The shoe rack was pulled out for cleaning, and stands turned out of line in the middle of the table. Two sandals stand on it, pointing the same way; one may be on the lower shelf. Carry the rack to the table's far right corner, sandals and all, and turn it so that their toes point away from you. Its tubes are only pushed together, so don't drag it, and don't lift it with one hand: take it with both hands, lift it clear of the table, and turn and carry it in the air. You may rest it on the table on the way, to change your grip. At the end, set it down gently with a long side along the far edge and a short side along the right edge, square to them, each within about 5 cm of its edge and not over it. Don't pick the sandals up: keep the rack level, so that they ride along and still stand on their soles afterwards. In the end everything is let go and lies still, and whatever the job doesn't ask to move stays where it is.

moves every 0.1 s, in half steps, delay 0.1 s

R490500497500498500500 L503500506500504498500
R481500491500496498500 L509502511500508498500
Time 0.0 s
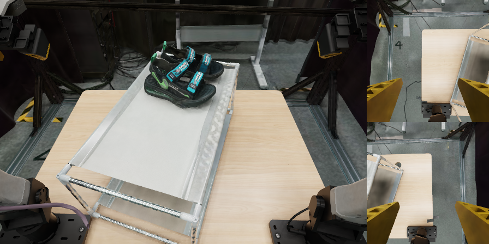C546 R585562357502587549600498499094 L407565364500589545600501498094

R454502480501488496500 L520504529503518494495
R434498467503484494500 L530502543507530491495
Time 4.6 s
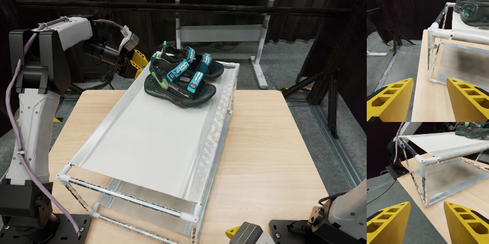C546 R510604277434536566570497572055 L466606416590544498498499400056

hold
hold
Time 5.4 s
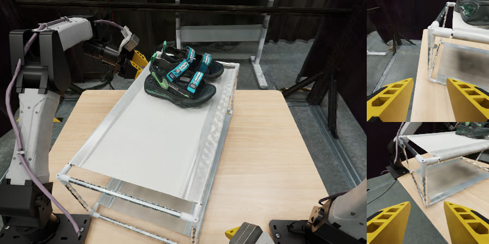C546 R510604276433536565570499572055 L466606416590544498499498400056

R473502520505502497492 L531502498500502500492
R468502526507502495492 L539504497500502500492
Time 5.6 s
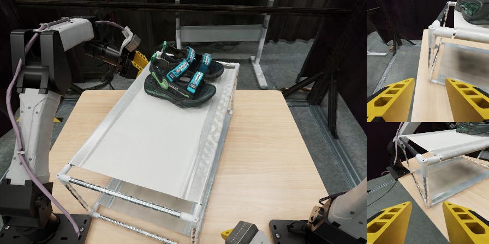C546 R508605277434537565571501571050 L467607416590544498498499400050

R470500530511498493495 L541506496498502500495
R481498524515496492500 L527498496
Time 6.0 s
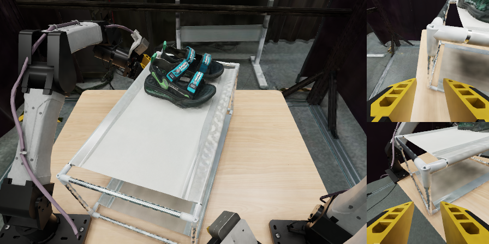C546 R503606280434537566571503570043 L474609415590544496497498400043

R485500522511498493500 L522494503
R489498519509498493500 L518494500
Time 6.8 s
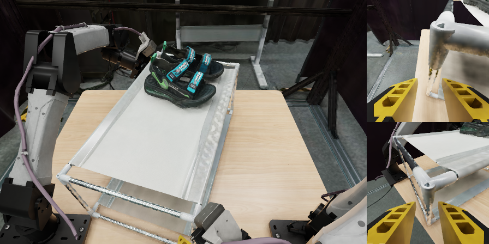C546 R499606285435535567571499570037 L479612415590544495497496400040

R497502506 L504482503
R499504504503500494500 L504480501
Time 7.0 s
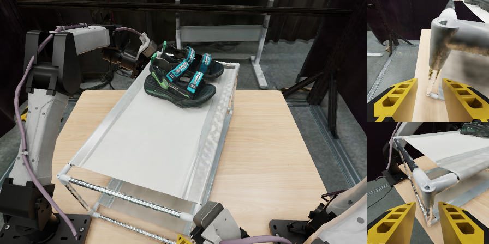C546 R498606285434535567571498571037 L479612415590544495497496400040

R500504502 L504480501506500501500
R500504502 L502480500506500501500
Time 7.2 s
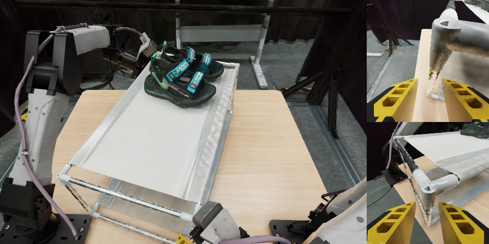C546 R498606285434535567571498571037 L479612415590544495497496400040

R500504502 L502482500506500501500
L502480500506500501500
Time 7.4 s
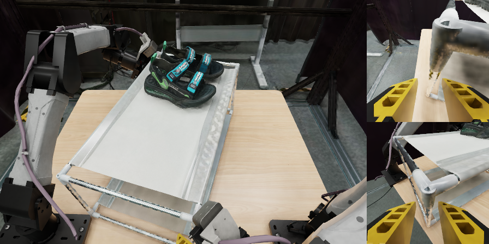C546 R498606285435535567571498571037 L480612415589544496497496400040

L502480500
L502484500
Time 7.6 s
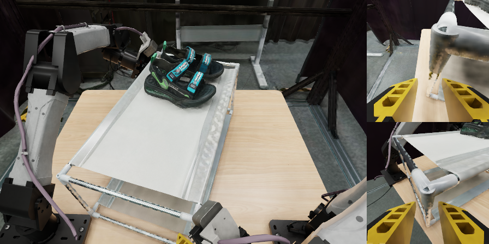C546 R499606285435536567571497570037 L480610415589545496497497400040

L500492500
hold
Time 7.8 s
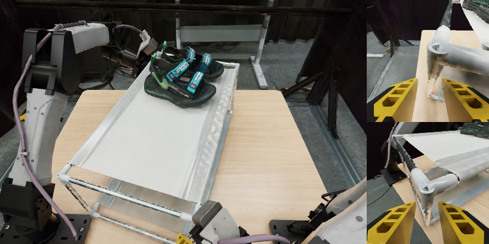C546 R499606285435536567571497570037 L480609415589545497497498400040

hold
hold
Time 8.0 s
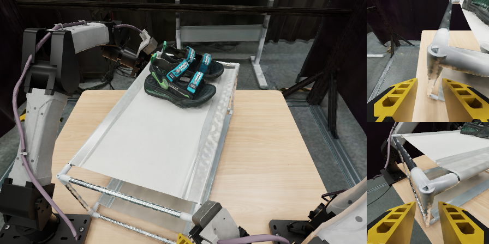C546 R499606285435536567571497570037 L480609415589545497497498400040

hold
hold
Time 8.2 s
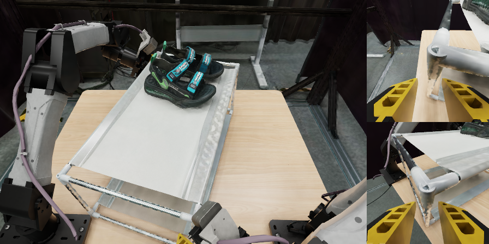C546 R499607285435536567571496570037 L480609415589545497497498400040

hold
R498498500500500502463 L500502500500500500461
R498498500500500502463 L500500502500500500461
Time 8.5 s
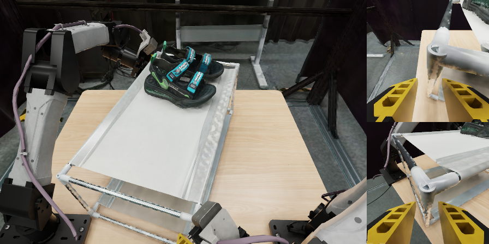C546 R499607285435536567571496570024 L480609415589545497497498400027

R498498498500500502489 L500500500500500500486
R500498498500498498493 L498500502500500500493
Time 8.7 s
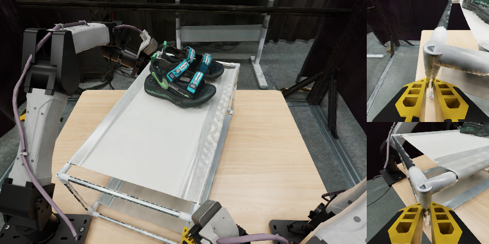C546 R499606286435536567571497570008 L480609415589545496497499400008

R498498498500498498493 L498500502500500500493
R500498498500498500493 L498500502500500500494
R500492498 L498494502
R500484498 L498486502
R500468500 L497470504
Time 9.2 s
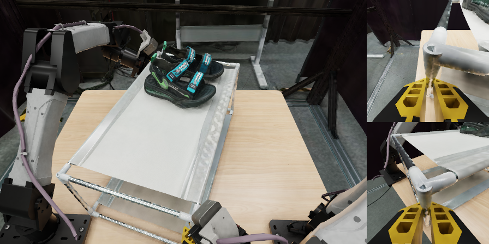C546 R498606286435536567571497570007 L480609415589545496497499400008

R498454500 L499454506
R500446500 L501440506
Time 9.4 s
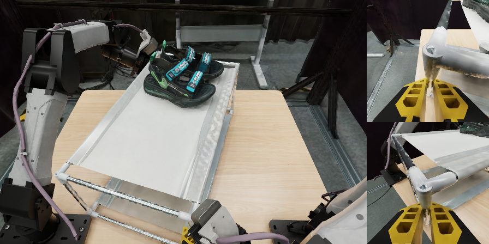C546 R498605286435537567571497570007 L480608415588547496496499400008

R498442500 L503440506501500494494
R498452500 L503452508501500494494
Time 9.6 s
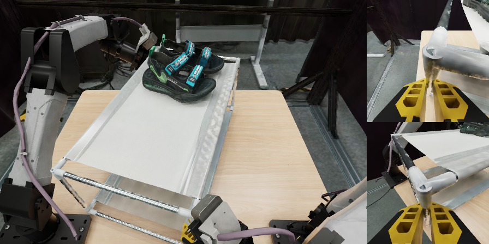C546 R498600286436536567571497570007 L479602415588547497496499400008

R498462500 L503464508499500494494
R500476500 L503484508499500494494
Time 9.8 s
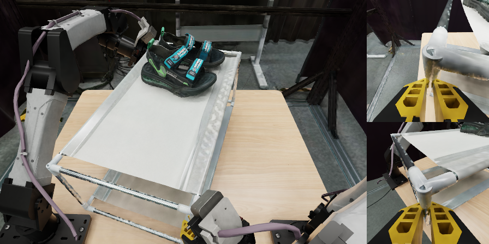C546 R498598286435536567571497570007 L479599415588547497496501400008

R500482498 L503500506497500494494
R500486500 L503504506495500493494
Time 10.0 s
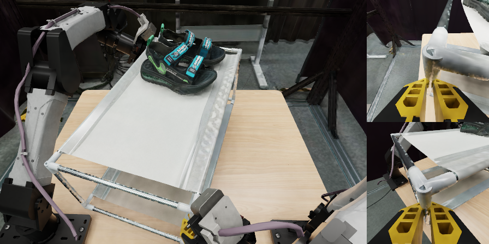C546 R498597286435536567571496570007 L479597415588547497496501400008

R500486498 L503506505495500493494
R500488500 L503504505495500493494
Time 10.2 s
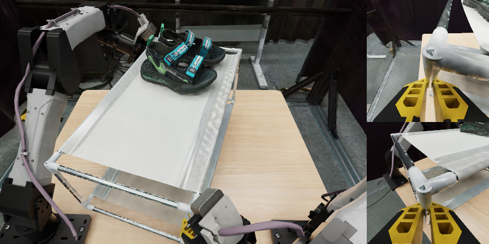C546 R498597286436536567571496570007 L479597415588547497496501400008

R500488500 L503506505495500493494
R498490500 L503504505495500493494
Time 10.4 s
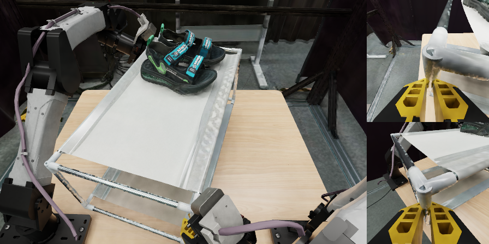C546 R498596286435536567571497570007 L479598415588547497496500400008

R498490498 L504498503497500494494
R498492498 L504492503499500494494
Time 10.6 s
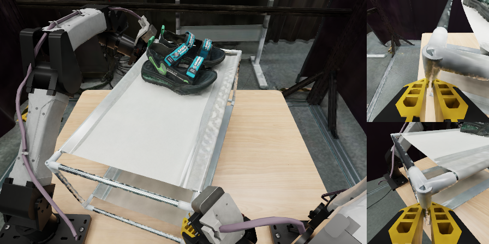C546 R498596286435537567571498570007 L480599415588547496496499400008

R498492498 L504488501499500494494
R498492500 L504490501
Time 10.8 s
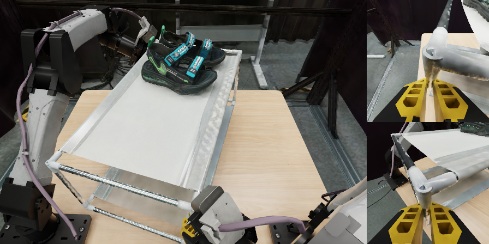C546 R499596286436538567571497570007 L480599415588547496496499400008

R498494500 L502490500
R498494500 L502492500
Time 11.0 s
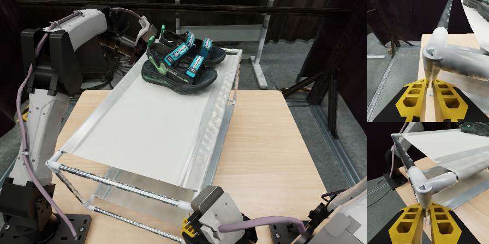C546 R499596286436537567571496570007 L480599415589546496496499400008

R498494500
R498494500
